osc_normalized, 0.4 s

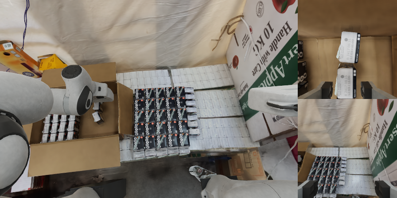R 237 -271 560, 55 0 -83, 0 -100 0, 78. L 454 253 91, 0 0 -100, -2 -100 0, 38. Camera 111 12 859, 40 -3 -91, -9 -100 0

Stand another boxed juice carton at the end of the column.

[0.000, 0.000, 0.000, 0.000, 0.000, 0.000, -1.00, -0.009, 0.003, -0.082, 0.000, 0.000, -0.012, -0.46]
